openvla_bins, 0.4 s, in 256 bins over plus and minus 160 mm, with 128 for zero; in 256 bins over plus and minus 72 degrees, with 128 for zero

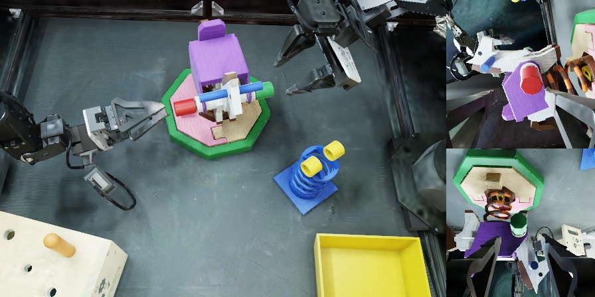R 107 -124 650, -70 43 56, 26 89 -36, 51. L -107 -65 643, 97 -23 11, -9 12 99, 52. Camera 699, 5 -44 -90

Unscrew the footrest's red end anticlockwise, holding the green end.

123 139 140 126 129 128 214 135 126 138 127 127 128 226
